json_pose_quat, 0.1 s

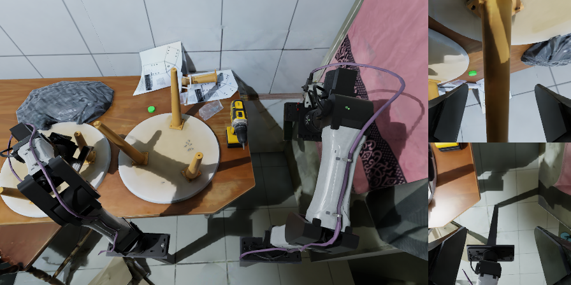R 276 -276 322, 50 1 -86, 0 -100 -1, 87. L 324 487 134, 46 5 -88, 32 92 22, 86. Camera -96 -26 891, 51 1 -86, 4 -100 1
{"right": {"position": [0.276, -0.276, 0.322], "rotation": [0.005, -0.965, 0.001, -0.261], "gripper": 0.087}, "left": {"position": [0.324, 0.487, 0.134], "rotation": [0.230, 0.182, 0.953, 0.070], "gripper": 0.086}}

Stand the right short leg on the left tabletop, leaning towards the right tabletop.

{"right": {"position": [0.275, -0.276, 0.323]}, "left": {"position": [0.295, 0.483, 0.167], "rotation": [0.223, 0.183, 0.956, 0.057], "gripper": 0.087}}
